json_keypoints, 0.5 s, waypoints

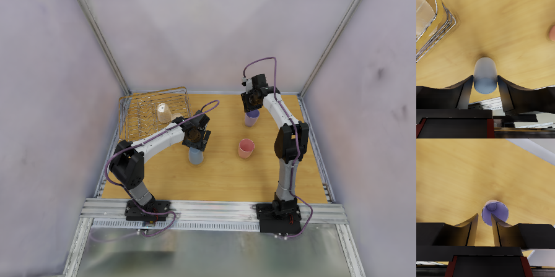R 509 -186 139, 52 20 -83, 37 -93 1, 33. L 279 87 117, 35 -13 -93, -32 -95 1, 61. Camera -170 16 945, 52 1 -86, 3 -100 0
{"right": {"points": [446.4, -209.5, 238.8, 498.8, -161.1, 138.8, 518.5, -210.3, 139.3]}, "left": {"points": [237.2, 101.6, 228.6, 266.4, 48.2, 117.6, 292.1, 124.9, 116.9]}}

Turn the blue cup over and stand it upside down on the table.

{"right": {"points": [445.2, -205.2, 216.1, 497.5, -156.2, 116.1, 517.4, -206.2, 116.5]}, "left": {"points": [240.9, 100.9, 219.2, 275.9, 66.9, 107.8, 288.5, 104.5, 107.4]}}
